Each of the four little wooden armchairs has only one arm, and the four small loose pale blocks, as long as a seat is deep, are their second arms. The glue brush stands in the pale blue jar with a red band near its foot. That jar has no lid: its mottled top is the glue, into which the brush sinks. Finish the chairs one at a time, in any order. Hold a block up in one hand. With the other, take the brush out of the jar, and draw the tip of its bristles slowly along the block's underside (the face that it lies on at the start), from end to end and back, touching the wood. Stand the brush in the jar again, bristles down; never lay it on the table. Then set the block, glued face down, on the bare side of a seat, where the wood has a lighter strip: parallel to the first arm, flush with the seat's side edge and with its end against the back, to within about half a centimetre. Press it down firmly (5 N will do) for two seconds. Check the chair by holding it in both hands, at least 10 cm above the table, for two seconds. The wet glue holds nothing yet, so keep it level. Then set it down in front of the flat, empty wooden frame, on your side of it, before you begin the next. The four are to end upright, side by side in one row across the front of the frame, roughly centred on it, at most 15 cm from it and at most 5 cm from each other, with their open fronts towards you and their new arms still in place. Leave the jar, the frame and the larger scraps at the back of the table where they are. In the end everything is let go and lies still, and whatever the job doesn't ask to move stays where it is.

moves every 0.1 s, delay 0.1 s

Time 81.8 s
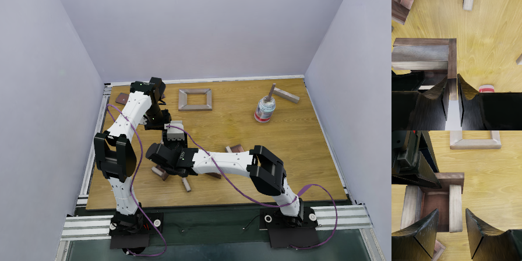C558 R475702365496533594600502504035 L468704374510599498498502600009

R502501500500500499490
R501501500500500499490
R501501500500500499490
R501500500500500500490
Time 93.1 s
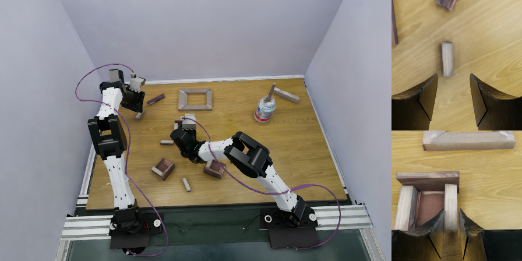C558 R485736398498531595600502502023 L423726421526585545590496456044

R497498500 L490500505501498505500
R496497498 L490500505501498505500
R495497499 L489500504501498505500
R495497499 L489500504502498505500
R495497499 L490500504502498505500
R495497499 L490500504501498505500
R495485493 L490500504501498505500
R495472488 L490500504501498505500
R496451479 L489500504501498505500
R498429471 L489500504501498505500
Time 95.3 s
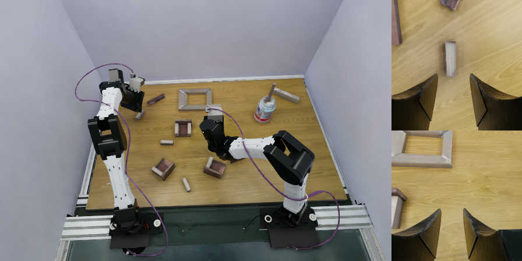C558 R516715395500530595600493502030 L422726422525585546590497457044

R524459510510496508500 L494500502501499503500
R532462509510496506500 L494500502501499503500
R526463509510497507500 L494500502501499503500
R525462509511496507500 L495500502
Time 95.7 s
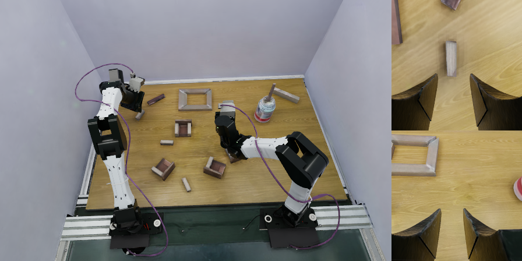C558 R528712398500527596600494502030 L422726422524586546590498457044

R524462509511495506500 L496500502
R532462509511495505500 L498499502
R525462509510496506500 L499499502
R524461509511496506500 L499499502
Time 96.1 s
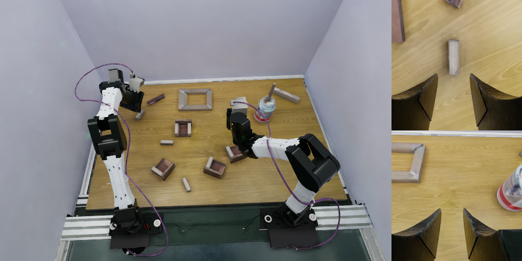C558 R539709401499525597600495502030 L421726422522586546591499458044

R523462508511495505500 L499499502
R531464508511495505500 L499499502
R526465507511495504500 L500499502
R524463508511495504500 L500499502
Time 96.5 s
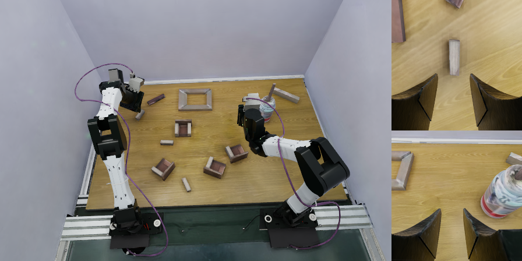C558 R551706404499522597600496502030 L420726422522586546591499458044

R523462508512494504500
R530462509512494504500
R525464507512495504500
R523463507512494503500
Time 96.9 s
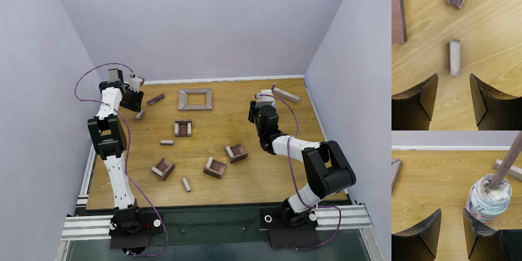C558 R562703407499520598600497502030 L420726422522586546591500458044

R518463506512493503500
R520463506512493502500
R520463505512495502500
R512464504512494502500
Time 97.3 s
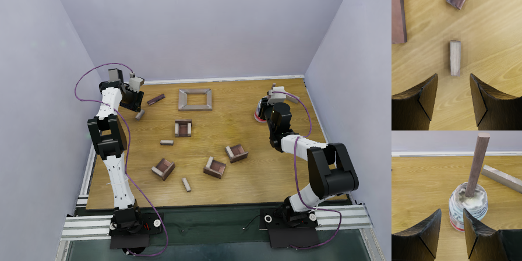C558 R572701410497517598600498503030 L420726422522586547591500458044

R506465503511494502500
R504466503511495501500
R503466503511495501500
R503465503511496501500
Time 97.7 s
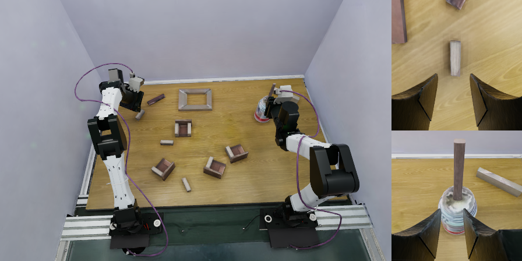C558 R577700411496516599600499505030 L420726422522586547591500458044

R503464503511496501500
R503464504512497501500
R503463504512497501500
R500463504512497501500
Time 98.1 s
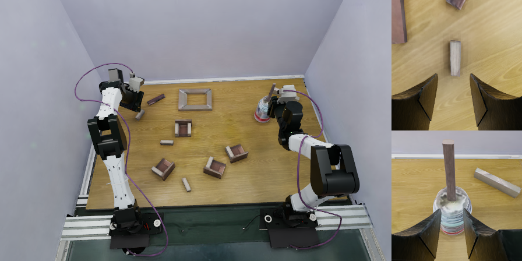C558 R580700411494516599600499506030 L420726422522586547591500458044

R498464504511497501500
R496465504511497500500
R495465504511498500500
R496465504511498500500
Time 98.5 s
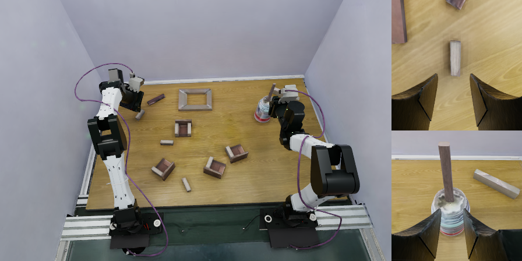C558 R581700411493516599600499507030 L420726422522586547591500458044

R496465504511498501500
R496465504511498501500
R496465504511499501500
R496465504511499501500
R497465504511499501500
R496465504511499501500
R496465504511499501500
R496465504511499501500
R496465504511498501500
R496465504511498501500
R496467503510499501500
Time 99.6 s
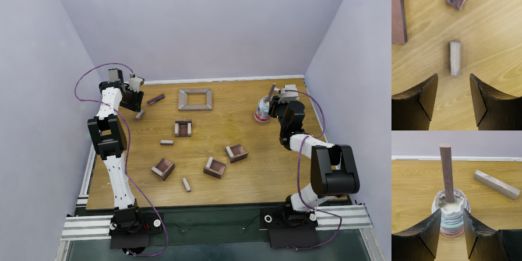C558 R581699411493515599600499507030 L420726422522586547591500458044

R497468503510499501500
R497469503509499501500
R497470503509499501500
R497471503509499501500
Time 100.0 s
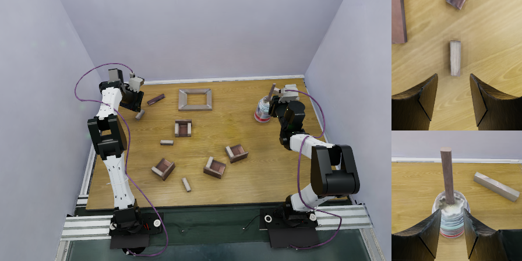C558 R581698412493514599600499508030 L420726422522586547591500458044

R497471503509499501500
R497471503509499501500
R497472502508499501500
R497472502508499501500
R497474502508499501500
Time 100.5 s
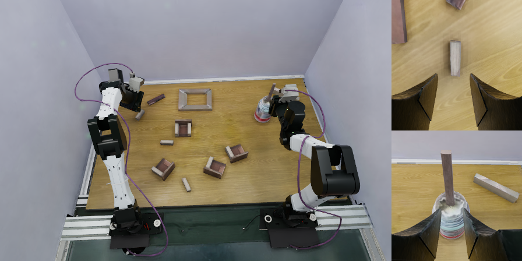C558 R581698412493513599600499508030 L420726422522586547591500458044

R497477503507499501500
R497480503506499501500
R497482503505499501500
R497482502505499501500
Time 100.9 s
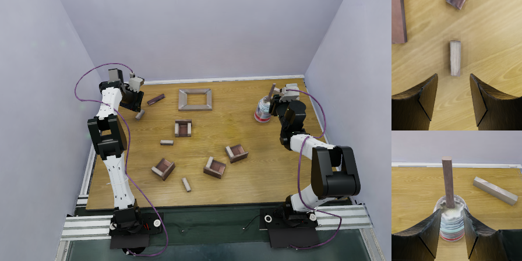C558 R581695412493510599600499508030 L420726422522586547591500458044

R497482502505499501500
R497482502505499501500
R497482502505499501500
R497482502505499501500
R497483502505499501500
R498487502504499500500
R498494501
hold
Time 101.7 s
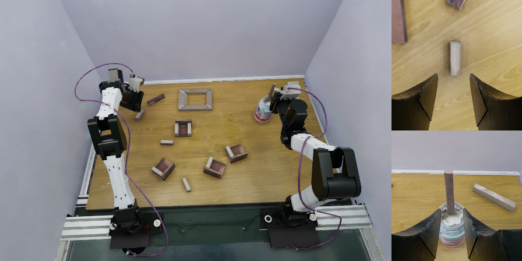C558 R580691412492506600600499508030 L420726422522586547591500458044

hold
hold
R498506504499500500516 L501508501
R498511508499500500516 L503515502
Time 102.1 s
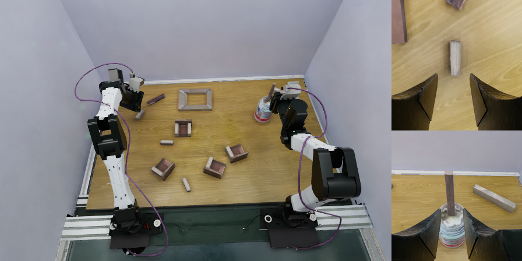C558 R580691412492506600600499508030 L420726422522586547591500458044

R497520515499500500512 L504527505
R498528520 L505536505
R498531518497500500500 L505536505
R498526518 L506534503
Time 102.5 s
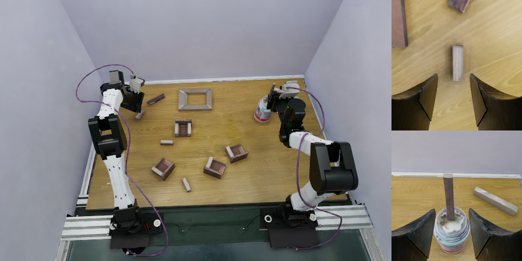C558 R580694416492505600600499508045 L420730424521585548591501458044

R498516517 L506527502
R497512518 L506521502
R497514516 L505518502
R497516512 L505518500
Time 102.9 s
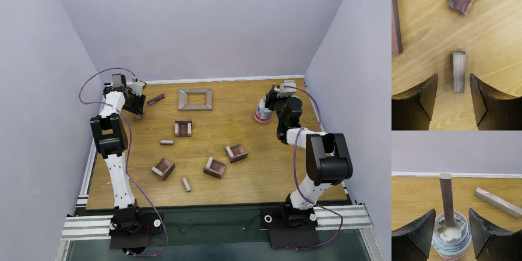C558 R580697421492504600600499508045 L420735425521585549590502457044

R497516511 L505518498497500499500
R497516510 L505516497497500499500
R497516510 L506515496497500499500
R497517510497500501500 L506513496497500499500
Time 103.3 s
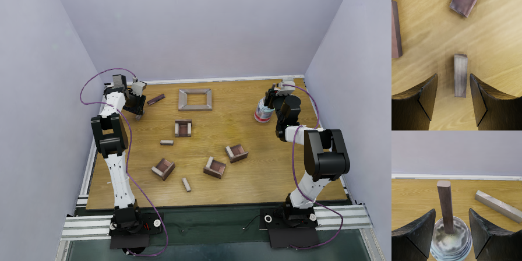C558 R580697424492504600600499508045 L420737426521585549590502457044

R497517507497500501500 L505513496497500499500
R497516505497500501500 L506512496497500499500
R497515503497500500500 L505512496497500499500
R497514502497500500500 L505513496497500499500
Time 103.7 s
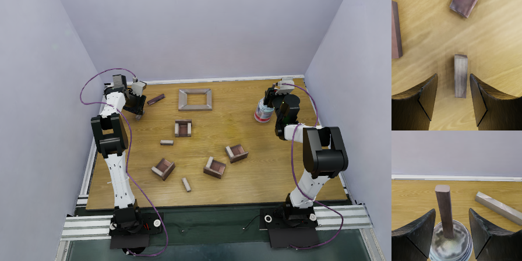C558 R580698426492504600600499508045 L420737426521585549590502457044

R497514502497500501500 L505512496497500499500
R497515502496500501500 L505512496497500499500
R497515502496500501500 L505512496497500499500
R497515502496500500500 L506513496497500499500
R497516501496500500500 L506513496497500499500
R497517501496500500500 L505512496497500499500
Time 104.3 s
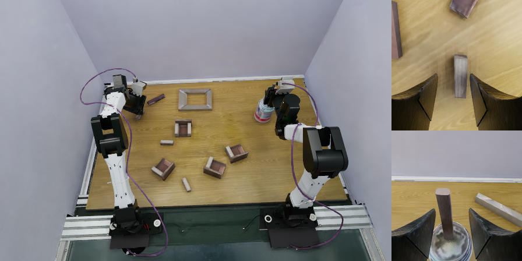C558 R580697426492503600600499508045 L420737426521585549590502457044

R497517501496500500500 L504510496497499499500
R497517501496500500500 L503509496
R497517501496500500500 L503509496
R497517501496500500500 L503509496
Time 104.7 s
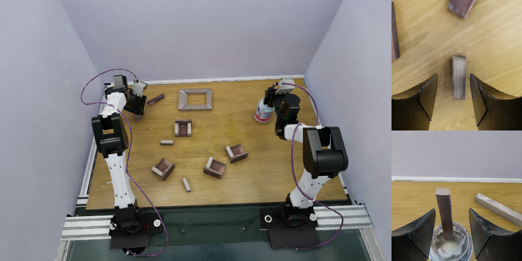C558 R580697426492503600600499508045 L421738426521585549590502457044

R497516501496500500500 L503509496
R499511500 L503509496
R501505500 L503508497
R502502499 L503506498
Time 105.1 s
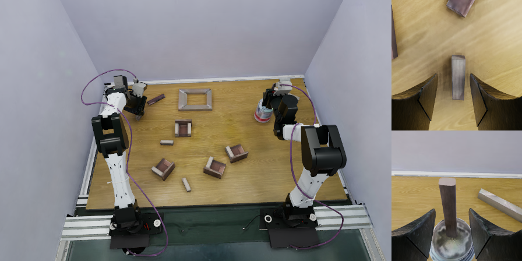C558 R579701426491506599600499509045 L421739426522585548591501458044

R502502499 L502504499
R502502499 L501502499
R502502499 L501502499
R502502499 L501502499
R502502499 L501502499
R502502499 L501502499
R502502499 L501502499
R501502499 L501502499
R501502499 L501502499
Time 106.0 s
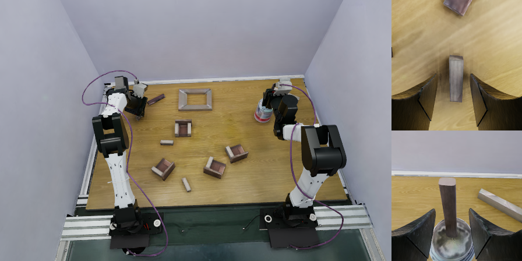C558 R579701426491506599600499509045 L422740425522586547591500458044

L502501499
R501502499 L502501499500501500500
R501502499
R501502499 L500498500
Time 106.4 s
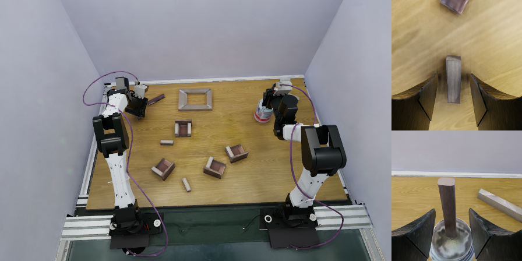C558 R579701426491506599600499509045 L422741425522586546591500458044

L500498500
L500498500
L500498500
L500498500
L500498500
L500498500
L500498500
L500498500
L500498500
L500498500
L500498500
L500498500
hold
hold
L500498500
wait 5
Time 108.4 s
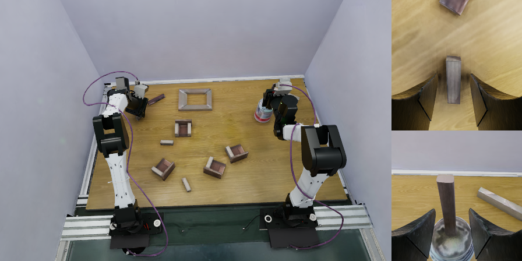C558 R579702426492507599600499508045 L422741425522586546591500458044

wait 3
R500499500500500501460 L500498500500500500460
R500499500500500501460 L500498500500500500460
R500499500500500501467 L500498500500500500469
R500500500500500500484 L500498500500500500484
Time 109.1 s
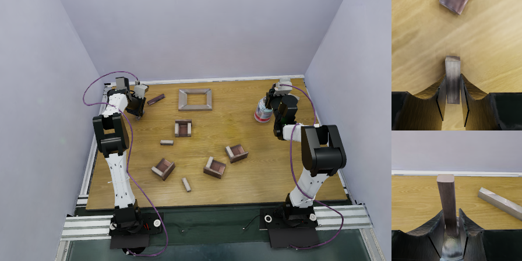C558 R579702426492507599600499509017 L422741425522586546590500457016

R500499500500500500484 L500498500500500500484
R500499500500500500484 L500498500500500500484
R500486499 L498486497
R500473498501500501490 L497473493
R500449498 L495451488501500499490
R500426500503499501490 L493428485503500499490
R499408503505499501490 L506413486510502495490
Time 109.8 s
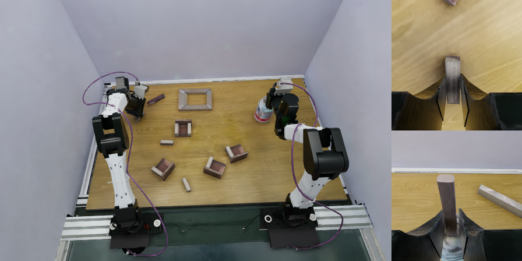C558 R579698425492510599600500508017 L423738421523588542590498457017

R499427503504499500490 L506427493511502495490
R500437500 L518434491514503491490
R500455500497499501490 L525459490512503489490
R500455501495499502490 L532476489510504487490
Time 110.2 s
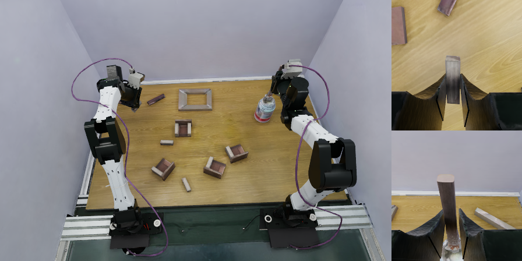C558 R578675426492502600600500508017 L424716420526582552589500455017

R500445500498499503490 L534476496513504486490
R500452498500499503490 L529475505514503489490
R501459498499497508490 L534468506517503487490
R501468500496496514490 L537463506519503486490
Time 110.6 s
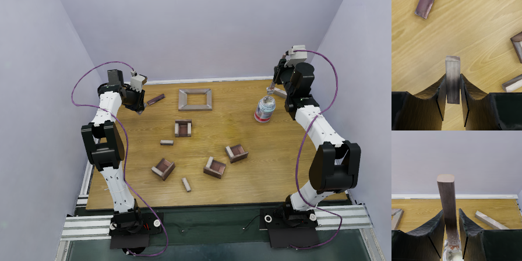C558 R578663427492507599600503508017 L433712414536575555587493451017

R502473502496496515490 L536464504518503486490
R501475504496495518490 L540459505520504485490
R498485506494494520490 L542457507522505484490
R497493507493493519490 L539462505520504485490
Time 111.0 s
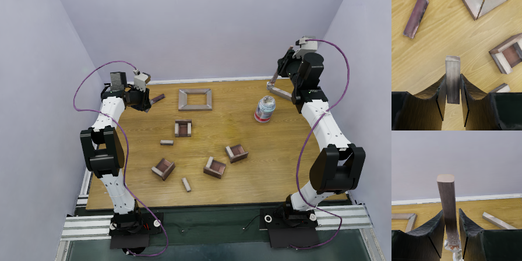C558 R579654426489508599598516509017 L443706413546564562584491447017

R497496509493493520490 L540461504520504484490
R495497508493493520490 L541458504521504483490
R495495508494494519490 L538459503520504484490
R495493508494494520490 L539456503521505484490
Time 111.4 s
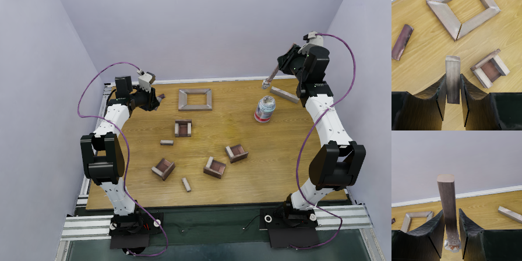C558 R579653428484513598593534511017 L454700412555549567581488442017

R495492508495493521490 L540454503522505483490
R495492508495494519490 L537457502520504484490
R494495508495494519490 L538456499521505484490
R493495508495493520490 L539453499521505483490
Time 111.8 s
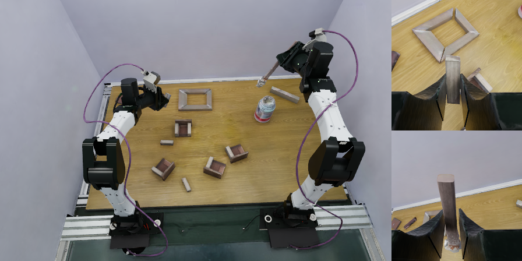C558 R577652429478516596585551511017 L465693411564532570576487437017

R493495507496493519490 L535455498521504484490
R493496508495494520490 L537453497521504483490
R492496507495494521490 L537452496522504483490
R491495507496494519490 L533453496521503484490
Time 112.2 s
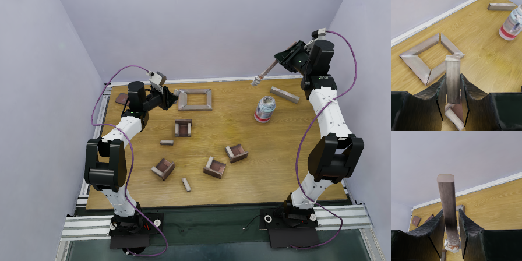C558 R575652431472518594575566510017 L476687410570515570571487431017

R490496507496494520490 L534453495521503483490
R490496508496494520490 L534454495521502482490
R491494508497494519490 L529461497518501483490
R489493508498494519490 L531466497517501483490
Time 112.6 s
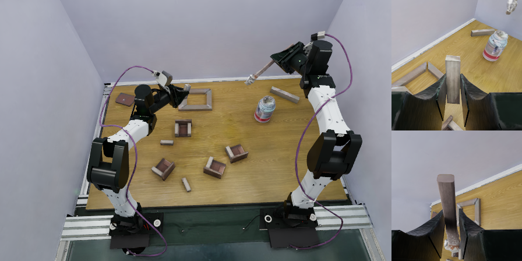C558 R572655432466520592561579506017 L489675408576494565564491424017

R488492508499494520490 L530471499516501483490
R489490508500494518490 L527475500514500484490
R485494508500494519490 L529472498515500483490
R482499508498494520490 L529465498517500481490
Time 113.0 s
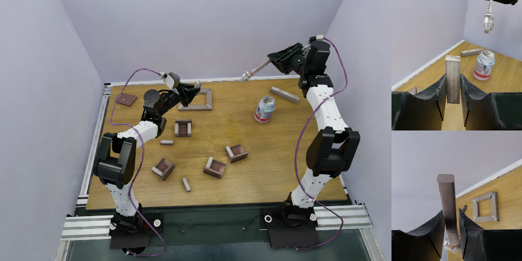C558 R569655433460518590546589503017 L500670406578477559559495420017

R482501507498494519490 L526461498517500481490
R477506506497493521490 L522460499516500482490
R471509506496492524490 L518462498515499483490
R464511505495491526490 L508469500511498486490
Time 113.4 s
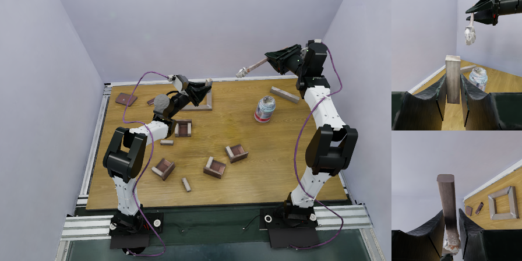C558 R566655434456514589529596499017 L510664404577462551555499416017

R462510505495491527490 L502478502507497489490
R472505504497493521490 L497486503504497491490
R476501503498494518490 L495489505502496492490
R480498503499495515490 L495491506502497493490
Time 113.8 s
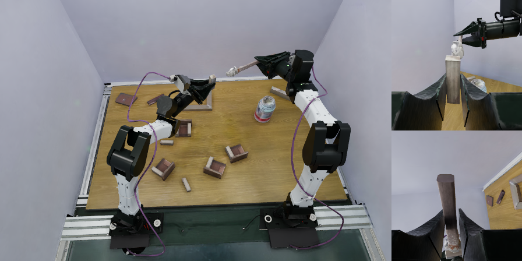C558 R556660434449511585507599492017 L513659404575455548554502416017

R479499502500495514490 L496492506501497494490
R481503503499495512490 L496493506501497494490
R482506503499495510490 L496494505501497494490
R485505503499496509490 L496494505501497494490
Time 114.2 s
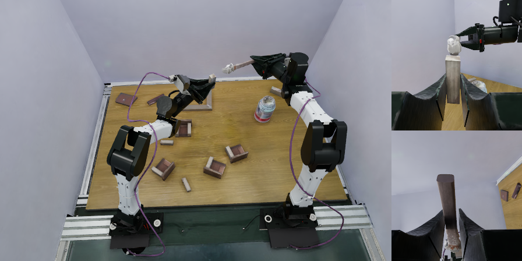C558 R551659434446506584494599489017 L513659404575454548555502416017

R488504502500496508490 L496494505501497494490
R488504502500496508490 L496495506500497495490
R487505502500496507490 L496495506500497495490
R489505502500497506490 L497496505500498495490
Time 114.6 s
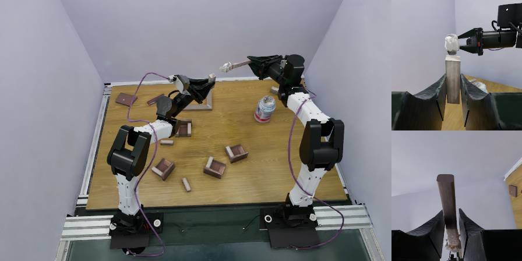C558 R548659434444504583487598487017 L512659404574453548555502417017

R491505502501497504490 L497495504500498496490
R494504502501498502490 L498495504501498496490
R496504503 L498495504501498496490
R496505503 L498495504501498496490
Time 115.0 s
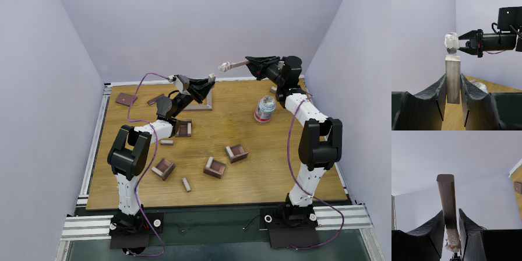C558 R546659434443502582483598486017 L512658404574452548555501417017

R497505503 L498496504500498497490
R497505503 L498496503500498497490
R497505503 L498496503500498497490
R496505503 L498496503500498497490
R497505503 L498496503500498497490
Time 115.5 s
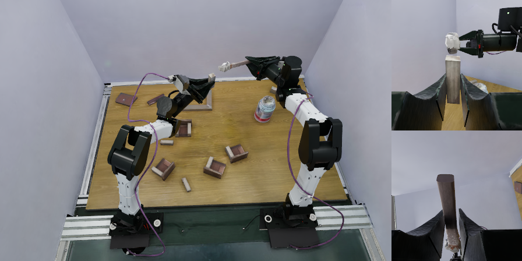C558 R546659434443502582483598486017 L512658404573452548556501417017

R497504502 L498496503500498497490
R497502501 L498496503500499497490
R497501501 L499497502
R497501501 L500498501
